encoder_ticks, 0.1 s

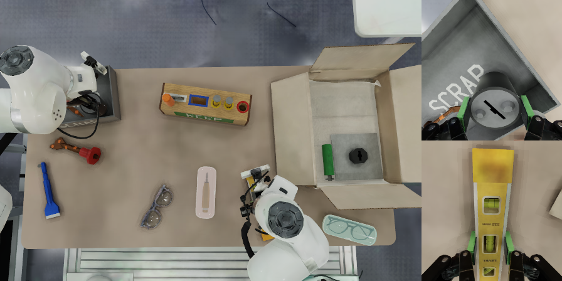R joints 20 -8 17 -147 3 138 21, 347 -146 14, 0 -1 -100, 27 -96 1, 40. L joints 3 23 -5 -99 2 123 29, 656 390 55, 0 0 -100, -49 -87 0, 71. Camera 445 -2 904, 11 1 -99, 1 -100 -1
2281,1961,2236,373,2079,3624,2287,40,2081,2313,1990,924,2071,3444,2382,71

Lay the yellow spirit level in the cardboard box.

2278,1948,2231,380,2088,3607,2277,0,2081,2313,1990,924,2070,3444,2382,84
